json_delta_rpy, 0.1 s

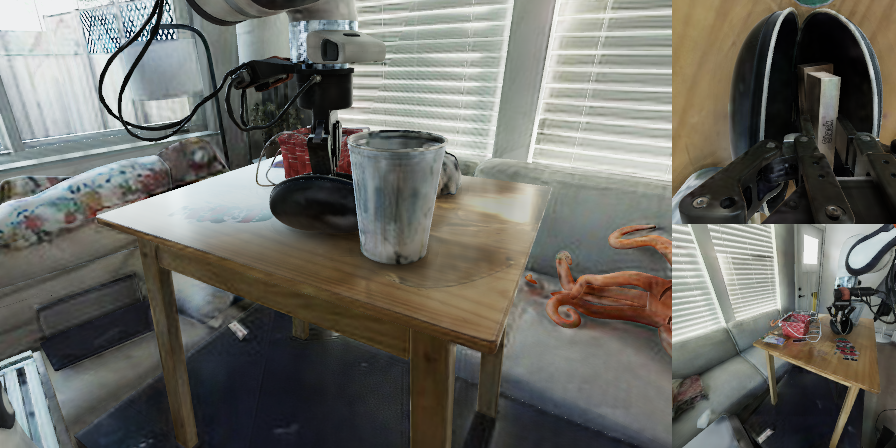R 471 -16 49, 0 0 -100, 78 63 0, 22. Camera 101 -445 231, 62 69 -39, 74 -67 -1

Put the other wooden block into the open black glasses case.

{"arm": {"position": {"x": 0.2, "y": 0.0, "z": 14.7}}}
